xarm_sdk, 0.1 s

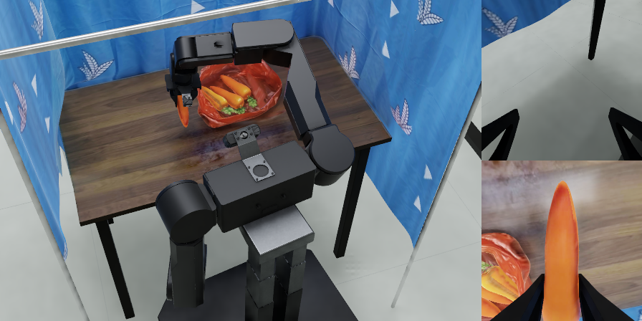R 562 30 125, 2 9 -100, 25 96 10, 35. L 494 -43 -226, 64 -55 -53, -71 -69 -13, 99. Base. Camera -721 461 1400, 59 -29 -76, -44 -90 0
right.set_servo_cartesian([561.7, 29.8, 125.1, 174.5, 0.0, 165.4])
right.set_gripper_position(295)
left.set_servo_cartesian([493.9, -43.2, -225.7, -166.3, -56.9, -57.1])
left.set_gripper_position(841)
base.move(0.0, 0.0, 0.0)

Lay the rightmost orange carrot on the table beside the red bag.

right.set_servo_cartesian([562.0, 34.6, 109.5, 176.7, 1.1, 168.1])
right.set_gripper_position(0)
left.set_servo_cartesian([494.2, -43.2, -225.5, -166.2, -57.0, -57.1])
base.move(-0.1, 0.0, 0.0)
